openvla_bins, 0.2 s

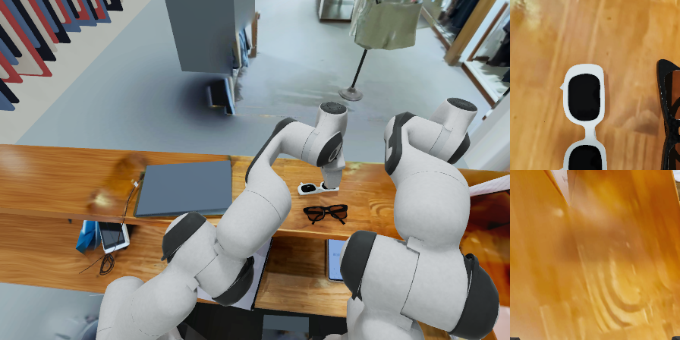R 513 14 859, 0 63 78, -32 74 -60, 78. L 239 7 906, 11 62 78, 11 77 -63, 78. Camera 1091, 0 -63 -78

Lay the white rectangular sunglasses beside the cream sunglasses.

128 128 128 128 128 128 255 128 128 128 128 128 128 254
